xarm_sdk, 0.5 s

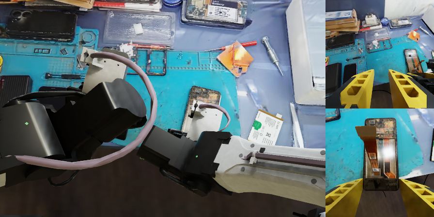R 191 -98 24, 49 -12 -87, -22 -97 1, 69. L 238 68 169, 71 -16 -69, -23 -97 -1, 28. Camera 2 0 702, 37 -4 -93, 2 -100 5
right.set_servo_cartesian([191.2, -97.9, 23.7, 179.6, -30.0, -12.7])
right.set_gripper_position(623)
left.set_servo_cartesian([237.6, 68.2, 168.9, -179.1, -46.6, -13.6])
left.set_gripper_position(250)

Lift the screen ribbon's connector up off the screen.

right.set_servo_cartesian([190.6, -99.1, 21.2, 179.5, -30.0, -12.6])
right.set_gripper_position(531)
left.set_servo_cartesian([237.6, 68.1, 169.0, -179.2, -46.6, -13.5])
left.set_gripper_position(252)
